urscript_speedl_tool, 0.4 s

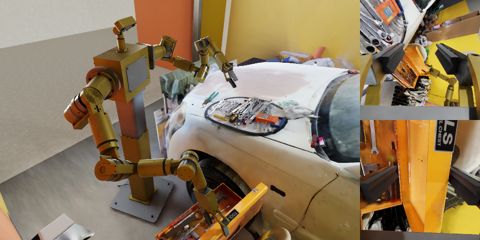R 168 925 507, 35 91 -24, 58 -41 -70, 86. L 330 549 1195, 36 44 -82, -12 -85 -51, 58. Camera 787, 0 56 83, 100 0 0

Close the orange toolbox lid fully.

speedl(in_tool([0.000, -0.149, -0.054, -0.22, 0.00, -0.01]), a=5) # right
rq_move(18) # right
speedl(in_tool([0.000, 0.000, 0.000, 0.00, 0.00, 0.00]), a=5) # left
rq_move(88) # left
